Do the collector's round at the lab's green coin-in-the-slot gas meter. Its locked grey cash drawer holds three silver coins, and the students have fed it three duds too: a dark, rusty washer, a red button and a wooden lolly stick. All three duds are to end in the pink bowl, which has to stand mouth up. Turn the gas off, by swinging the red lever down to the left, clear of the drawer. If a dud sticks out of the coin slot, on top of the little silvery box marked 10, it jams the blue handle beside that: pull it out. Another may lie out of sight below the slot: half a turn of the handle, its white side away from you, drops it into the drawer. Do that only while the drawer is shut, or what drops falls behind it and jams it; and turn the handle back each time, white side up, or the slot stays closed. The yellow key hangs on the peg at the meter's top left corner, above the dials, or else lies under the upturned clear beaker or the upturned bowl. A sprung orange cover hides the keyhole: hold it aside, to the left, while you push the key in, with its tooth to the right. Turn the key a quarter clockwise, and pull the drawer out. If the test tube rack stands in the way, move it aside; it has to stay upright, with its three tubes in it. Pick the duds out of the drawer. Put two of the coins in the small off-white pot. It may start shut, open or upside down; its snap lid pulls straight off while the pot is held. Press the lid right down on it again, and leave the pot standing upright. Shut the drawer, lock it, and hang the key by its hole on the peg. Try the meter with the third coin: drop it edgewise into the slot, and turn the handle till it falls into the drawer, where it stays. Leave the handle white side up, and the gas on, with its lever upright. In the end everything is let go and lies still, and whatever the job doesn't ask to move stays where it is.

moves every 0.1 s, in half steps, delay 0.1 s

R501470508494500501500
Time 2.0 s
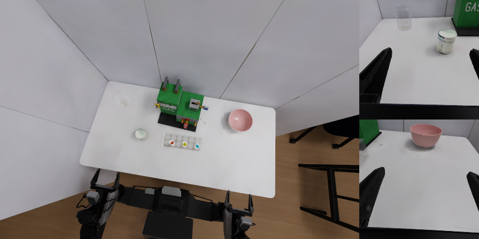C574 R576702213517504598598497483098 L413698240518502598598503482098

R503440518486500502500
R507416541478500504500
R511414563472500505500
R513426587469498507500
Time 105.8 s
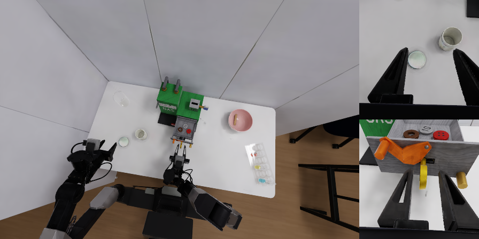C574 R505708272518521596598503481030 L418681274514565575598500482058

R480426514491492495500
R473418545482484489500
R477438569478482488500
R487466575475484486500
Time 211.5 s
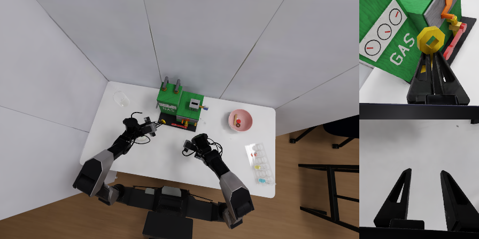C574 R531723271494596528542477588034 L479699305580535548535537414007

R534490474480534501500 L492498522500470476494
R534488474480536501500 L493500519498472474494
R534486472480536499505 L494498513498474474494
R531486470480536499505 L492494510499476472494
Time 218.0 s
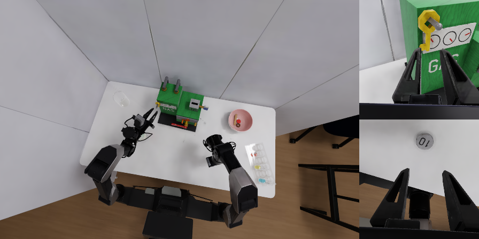C574 R552722248506598480597500526039 L468694319558500582582500442026

R502530498 L473494464489498508515
R503528495500502500500 L473490462489498508509
R501524496 L477490472493500505500
R501514496 L487494484495500505500
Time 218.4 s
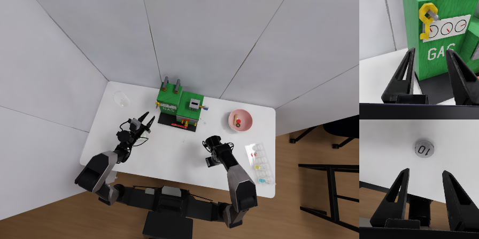C574 R552728248506598480597500526039 L464693313557508582582500443040

R500506498 L488496488497498505510
L489496486497500505510
L489496484496500503506
L488496488496500503500
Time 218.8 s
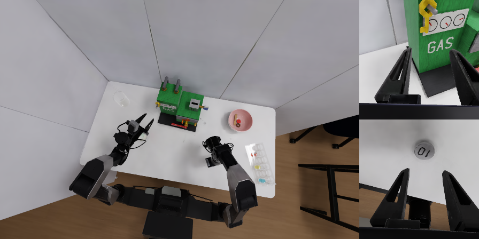C574 R552729247506598480597500526039 L462693310557512581582500443049

L490496488494500503500
L490496488497498505500
L490492488498498502500
L495496493
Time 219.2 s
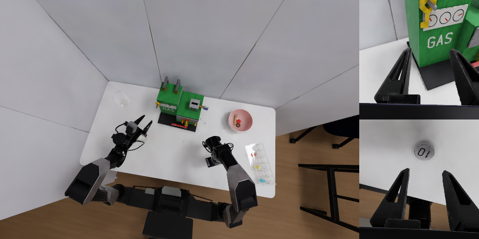C574 R552729247505598480597500526039 L460693308556516581582500443050

L498498498
hold
hold
R500522498
R497544496
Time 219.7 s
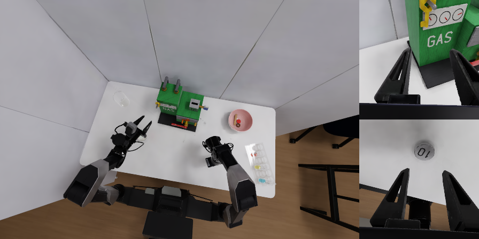C574 R552729248505598480597500526039 L459692307556517581582500443050

R499548494
R499540494
R500528498
R500524498
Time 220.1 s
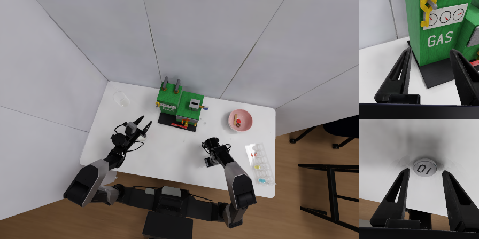C574 R552737247505598480597500525039 L459692307556517581582500443050

R498514498500498500476
R500506498500498500476
R500506498498498500486
R500506498498500498489
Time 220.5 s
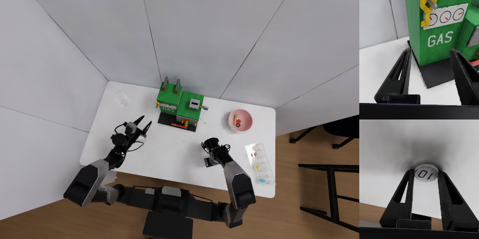C574 R552739247505598481597500525027 L459692307556517581582500443050

R500506498498500498489
R500506498498498500489
R500492498
R500478498
R500468498
R500462502
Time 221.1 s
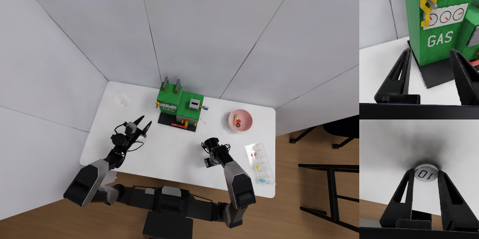C574 R552737247505598479597500525027 L459692307556517581582500443050

R498472502
R499486504
R500496500
hold
